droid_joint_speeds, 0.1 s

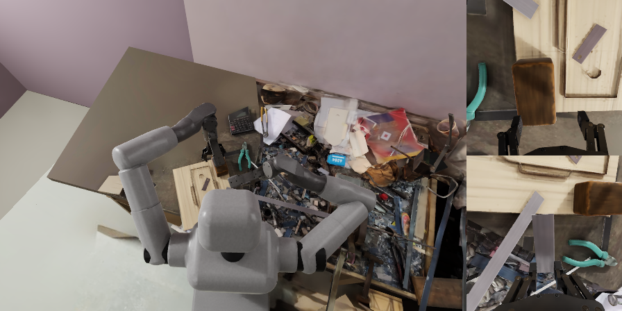R joints 76 49 -67 -127 1 49 79, 328 -51 117, 19 34 -92, 86 39 33, 22. L joints -125 19 133 -80 -39 -27 -73, 437 105 104, -12 -5 -99, -38 92 0, 71. Camera -120 -5 1155, 48 2 -88, 5 -100 0

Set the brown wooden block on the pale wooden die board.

[0.48, -0.71, -0.53, 0.36, 0.15, 0.39, 0.00, 1.00, 0.00, 0.22, 0.13, 0.20, 0.00, -0.17, -0.17, 0.00]
